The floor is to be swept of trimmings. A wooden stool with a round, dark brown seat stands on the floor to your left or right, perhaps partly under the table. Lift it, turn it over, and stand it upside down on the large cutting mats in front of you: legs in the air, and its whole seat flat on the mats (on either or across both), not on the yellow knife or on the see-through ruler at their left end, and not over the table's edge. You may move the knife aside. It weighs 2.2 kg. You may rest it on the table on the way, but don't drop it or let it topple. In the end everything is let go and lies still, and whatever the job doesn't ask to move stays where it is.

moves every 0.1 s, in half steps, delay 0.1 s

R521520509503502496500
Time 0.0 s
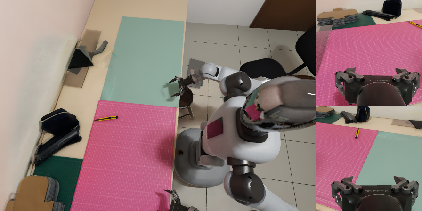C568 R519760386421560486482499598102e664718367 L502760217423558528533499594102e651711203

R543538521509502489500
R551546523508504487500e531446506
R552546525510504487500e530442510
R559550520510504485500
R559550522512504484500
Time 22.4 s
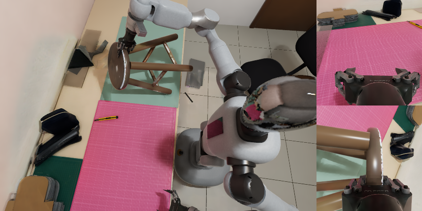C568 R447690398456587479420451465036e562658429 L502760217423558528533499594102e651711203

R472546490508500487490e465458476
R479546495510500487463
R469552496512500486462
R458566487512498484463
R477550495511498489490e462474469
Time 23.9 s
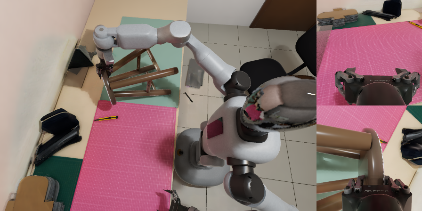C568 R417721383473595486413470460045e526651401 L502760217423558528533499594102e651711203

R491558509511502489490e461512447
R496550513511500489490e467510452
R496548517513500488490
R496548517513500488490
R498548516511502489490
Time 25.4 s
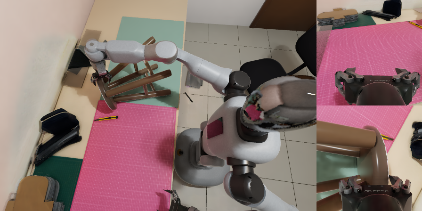C568 R411735381481598491411480460083e515658385 L502760217423558528533499594102e651711203

R540410525499500504516
R551406523497498506500e568420576
R572418529494498513500e602422600
R588434541496500517500
R564470528497500508500
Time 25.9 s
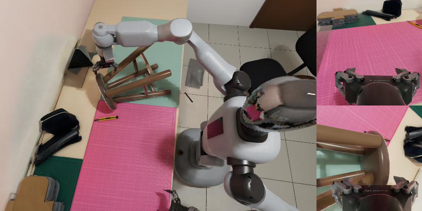C568 R423715388473596488413471461102e529644401 L502760217423558528533499594102e651711203

R526492501
R503502492
hold
hold
hold
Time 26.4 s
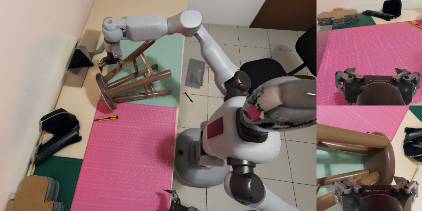C568 R428713389471595487414468461102e539641411 L502760217423558528533499594102e651711203

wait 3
R526490511497500506500
R551478520494500513500
R547480522495500511500
R550482516495498511500
R556478515494498515500
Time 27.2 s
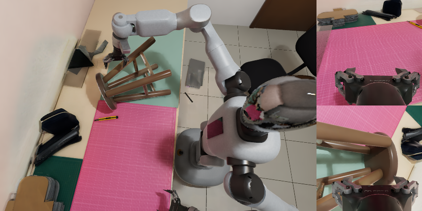C568 R436709393465592485416462462102e551642419 L502760217423558528533499594102e651711203

R566472526492500517500
R567472521492498515500
R567472519492498515500
R565472522492498517500
R540482511496498513500
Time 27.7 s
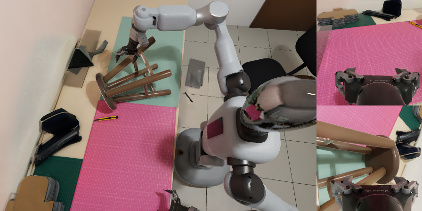C568 R451703399453586479422449465102e573648430 L502760217423558528533499594102e651711203

R542482511496498513500
R554478515494498515500
R566474526490500517500
R540484513495500511500
R542490515495500511500
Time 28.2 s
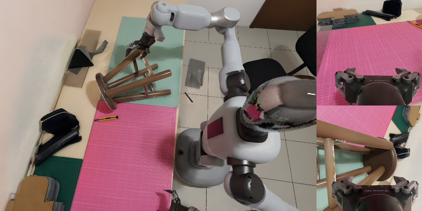C568 R464699404444579475428438468102e592661435 L502760217423558528533499594102e651711203

R557494519496498513500
R568496529492500517500
R540494513495500511500
R540506515495500509500
R551516520496498513500
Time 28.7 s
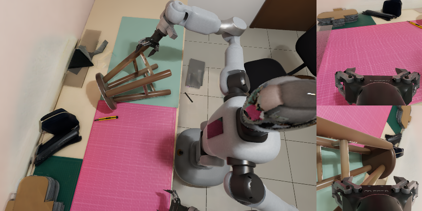C568 R476698409437572471435430470102e607676434 L502760217423558528533499594102e651711203

R560526528494502513500
R540514515497502508500
R530512510499500506500
R528514510499498506500
R528518512497500506500
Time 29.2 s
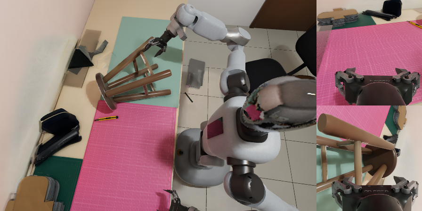C568 R486703413431566469440425473102e618690430 L502760217423558528533499594102e651711203

R523514509
R519510508
R515508506500500502500
R513508504499500504500
R511508505
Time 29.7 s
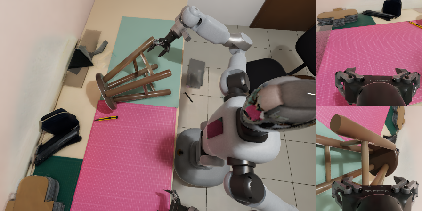C568 R491706416430563468442423474102e623696426 L502760217423558528533499594102e651711203

R511506505
R511506505
R511506505500500502500e517498494
R506504503e516494496
R504504501
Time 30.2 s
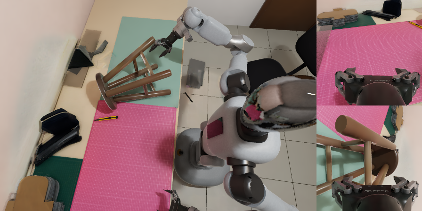C568 R493707417429562468444422475102e626698425 L502760217423558528533499594102e651711203

hold
hold
hold
R483520490497500508500
R465542482492500517500
R460558473490500517500
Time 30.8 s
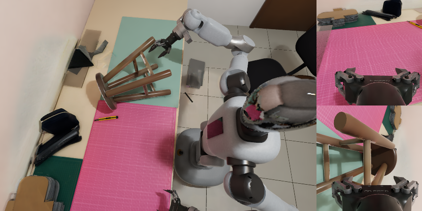C568 R490709416425558467447419475102e627699424 L502760217423558528533499594102e651711203

R458556473490500517500
R464546474492500515500
R460544475493500509483
R450540474495500507483
R459530479497500504487
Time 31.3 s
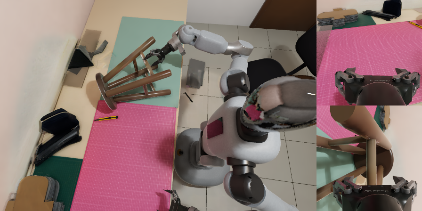C568 R480721410418545464459411481093e628703422 L502760217423558528533499594102e651711203

R463526483498500500479
R455524484500500500482e467460528
R470516488502500500487e477464523
R478520489502500498479
R472520488500500498482
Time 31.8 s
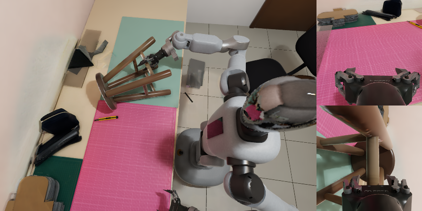C568 R471726406417544464460410482066e622698426 L502760217423558528533499594102e651711203

R479514491500498498486
R492504499502500500460
R498500502500500500460
R498500500500500500460
R498500500500500500478
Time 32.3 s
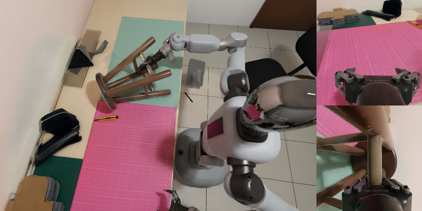C568 R468729404418544464460410482021e619695428 L502760217423558528533499594102e651711203

R498500502500500500480
R500500500500500500480
R500500500500500500480
R504492501
R509484505
R511476507
R509468505500500502490
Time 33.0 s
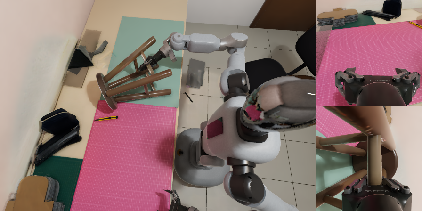C568 R469729405419546464458411481020e620695428 L502760217423558528533499594102e651711203

R506460503
R504454501501500504490
R498458500
R494464499499500506490
R494472499499500506490
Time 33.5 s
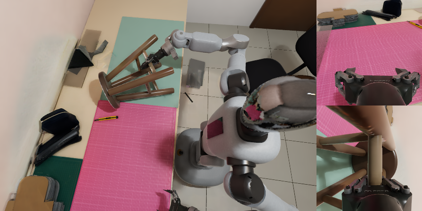C568 R472726406420548464456412481020e621697427 L502760217423558528533499594102e651711203

R494472499499500506490
R492472499499500506490
R492472499501498506490
R494478499
R496484499
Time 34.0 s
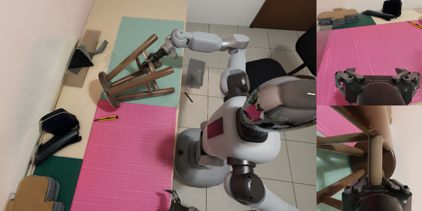C568 R471725406419547464457412481021e621697427 L502760217423558528533499594102e651711203

R496492501
R498494500
hold
hold
hold
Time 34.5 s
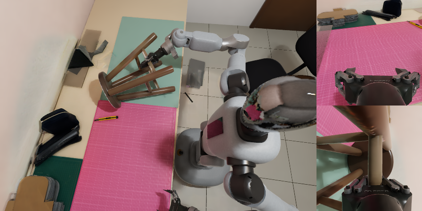C568 R471723406419546464458411481021e621697427 L502760217423558528533499594102e651711203

hold
R511482505
R521464509500500498490
R536442515501502496490
R545434520
R551422523503500496490
R556422527505500493490
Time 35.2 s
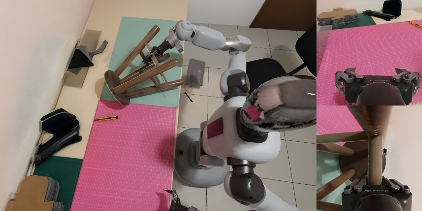C568 R479711409421549464455413481021e623699425 L502760217423558528533499594102e651711203

R545428522505500493490
R537438519503500496490
R515454510503500494490
R497460504505502493490
R470474490503502494490
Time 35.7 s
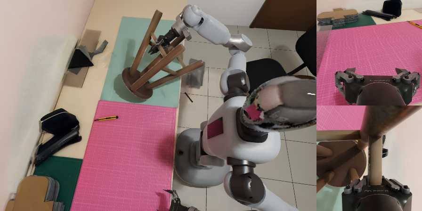C568 R488697413424556466449417478021e622696427 L502760217423558528533499594102e651711203

R451482480502500498490
R438492472
R432500471502500498490
R442502475
R440502476
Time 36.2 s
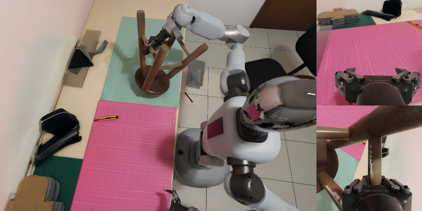C568 R475694407426559467446419477023e613685432 L502760217423558528533499594102e651711203

R436506476
R434508472502500498490
R432506475
R432512477501500496490
R435516478
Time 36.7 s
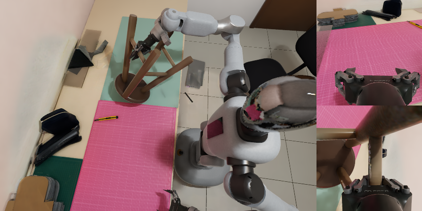C568 R459695400426559467446419476023e601670435 L502760217423558528533499594102e651711203

R435514478501500496490
R433518479
R433518481
R435522480503502496490
R435524480503502496490
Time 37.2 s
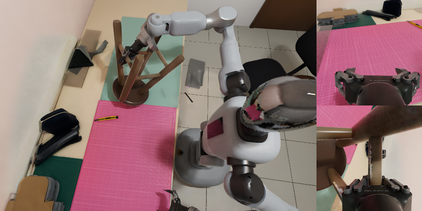C568 R443698392428561467444421475023e585657434 L502760217423558528533499594102e651711203

R435524480
R435526484501502496490
R433530485501504496490
R435530484503504496490
R438532486
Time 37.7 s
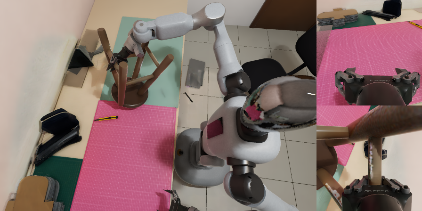C568 R427703385430564468442423474023e568648429 L502760217423558528533499594102e651711203

R436534486
R449528495502502498490
R453528496
R449530497503502496490
R453530494
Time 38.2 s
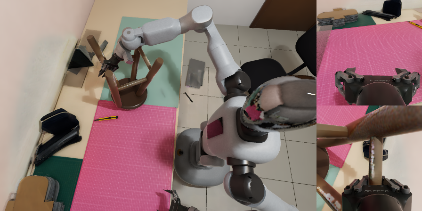C568 R414710379431565468440424473024e553646422 L502760217423558528533499594102e651711203

R459526495
R466520502
R470518504
R474516505502502498490
R474516505
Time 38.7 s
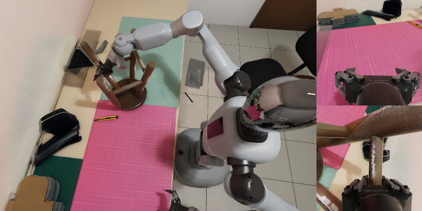C568 R406715375432567469439426472024e544647416 L502760217423558528533499594102e651711203

R483510508502502500533
R492504513502504500533
R498502518502504500529
R507522519503502496510
R511530519503502496500
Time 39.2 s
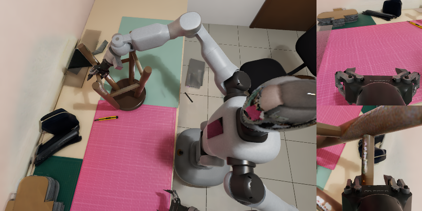C568 R402713374431565469441424473055e541647414 L502760217423558528533499594102e651711203

R511532519503502494500
R508526515503502496500
R505516509
R524486515500500500526
R547462522500500500526
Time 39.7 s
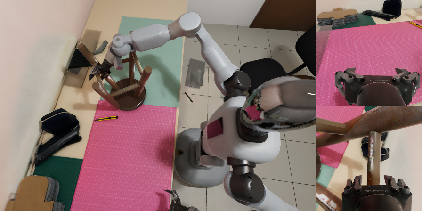C568 R404716376432567470439426473059e543647416 L502760217423558528533499594102e651711203

R563436532500500502540
R568428527499500504525
R573424531497500506516
R577426530497500508500
R579426530496498513500e601526545
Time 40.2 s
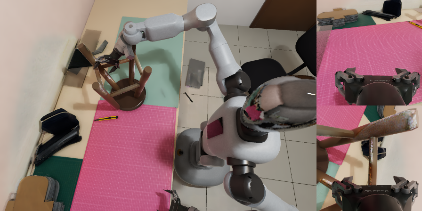C568 R420700384430564470441424474101e560646425 L502760217423558528533499594102e651711203

R579426530494498515500e600538541
R579426530492500515500
R578424528492500517500
R578424528492498519500
R577424530492500519500
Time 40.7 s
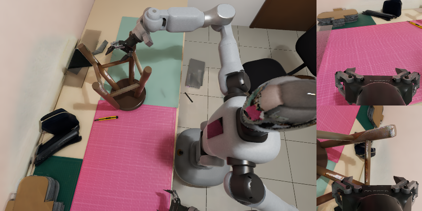C568 R439683392423553466451415478101e583654433 L502760217423558528533499594102e651711203

R547452518495500511500
R516480502
R501498496
hold
hold
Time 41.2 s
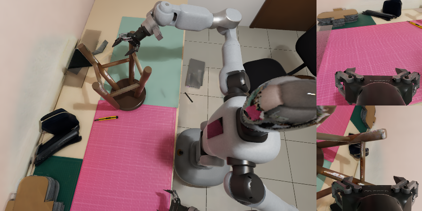C568 R447675396419547465457412481101e593662435 L502760217423558528533499594102e651711203

hold
hold
hold
hold
hold
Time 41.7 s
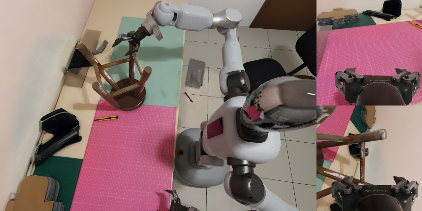C568 R447675395419547465457412481101e593662435 L502760217423558528533499594102e651711203

hold
hold
hold
hold
hold
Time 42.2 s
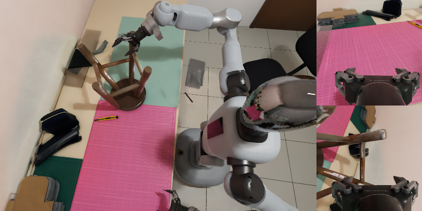C568 R447675395419547465457412481101e593661435 L502760217423558528533499594102e651711203

done
